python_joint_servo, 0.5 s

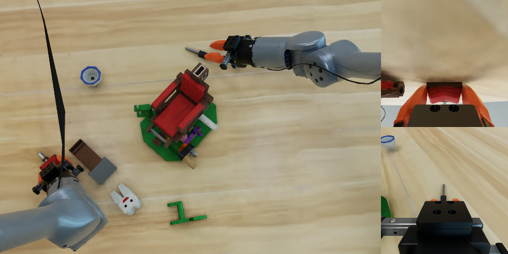R joints 19 137 -80 -15 31 -26, 549 -80 37, 42 70 -58, 86 -51 0, 26. L joints -52 119 -46 22 48 83, 304 302 13, 55 49 -68, -66 75 1, 43. Camera 138 1 756, 30 -2 -95, -8 -100 0
right.servo_j([0.339, 2.391, -1.391, -0.255, 0.545, -0.447])
right.gripper.move(0.026)
left.servo_j([-0.915, 2.084, -0.802, 0.379, 0.835, 1.452])
left.gripper.move(0.043)

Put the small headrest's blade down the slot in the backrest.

left.servo_j([-0.917, 2.039, -0.836, 0.459, 0.836, 1.450])
left.gripper.move(0.030)
